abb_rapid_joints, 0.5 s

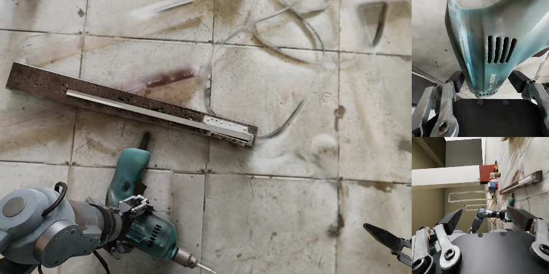R joints -69 19 -25 82 106 -21 -71, 257 -217 290, 37 93 1, 0 1 -100, 101. L joints 82 -58 -6 -97 -135 0 -64, 155 137 22, -13 -37 -92, 96 -29 -2, 81. Camera 295 50 716, 11 -1 -99, 17 -99 3
T_ROB_R: MoveAbsJ [-69.4,19.2,-24.8,82.5,106.4,-21.4,-71.4], vmax, fine, tool0;
T_ROB_R: g_MoveTo 101.4;
T_ROB_L: MoveAbsJ [82.1,-57.7,-6.0,-97.4,-135.2,-0.4,-63.6], vmax, fine, tool0;
T_ROB_L: g_MoveTo 80.7;

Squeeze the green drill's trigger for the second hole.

T_ROB_R: g_MoveTo 101.1;
T_ROB_L: MoveAbsJ [81.5,-58.0,-6.1,-97.1,-135.3,-0.5,-63.5], vmax, fine, tool0;
T_ROB_L: g_MoveTo 101.2;
